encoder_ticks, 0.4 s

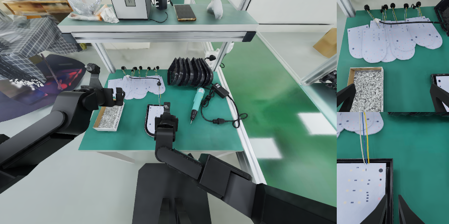R joints -9 -1 64 -91 7 -67 53, 474 31 50, 80 -4 -60, -6 -100 -1, 14. L joints 16 -51 -39 127 40 47 -55, 512 264 184, 74 -6 -67, -8 -100 0, 97. Torso joints 20. Base. Camera 217 26 537, 50 0 -87, 0 -100 0
1943,2031,2771,1010,2129,1289,2650,14,2225,1466,1607,3492,2500,2581,1420,97,20,0,0,2048

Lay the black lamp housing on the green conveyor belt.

1943,2033,2771,1015,2124,1289,2645,15,2225,1466,1607,3492,2500,2581,1420,98,20,0,0,2048
